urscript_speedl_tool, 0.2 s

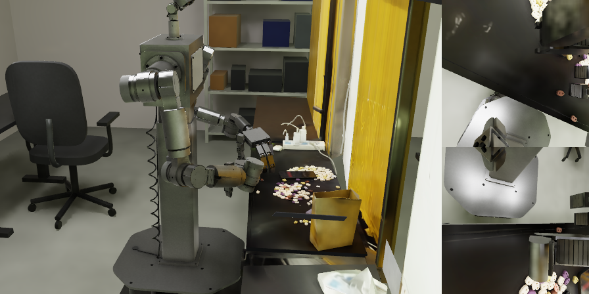R 74 815 1764, -21 97 14, -58 0 -82, 124, tips -60 -28 152, -100 -166 147, -81 -193 141, -6 -90 64. L 155 808 1999, -16 99 1, 76 13 -64, 123, tips -62 50 146, -91 186 128, -72 217 120, -11 105 31. Base. Camera 856, 0 34 94, 100 0 0

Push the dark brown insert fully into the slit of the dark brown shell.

speedl(in_tool([0.010, -0.002, 0.024, 0.00, 0.00, 0.00]), a=5) # right
rq_move(0) # right
set_thumb([0.000, 0.000, 0.000]) # right
set_index([0.000, 0.000, 0.000]) # right
set_middle([0.000, 0.000, 0.000]) # right
set_ring([0.000, 0.000, 0.000]) # right
speedl(in_tool([0.003, 0.007, 0.033, -0.01, -0.02, -0.01]), a=5) # left
rq_move(10) # left
set_thumb([0.000, 0.000, 0.000]) # left
set_index([0.000, 0.000, 0.000]) # left
set_middle([0.000, 0.000, 0.000]) # left
set_ring([0.000, 0.000, 0.000]) # left
set_base([0.000, 0.000, 0.00])
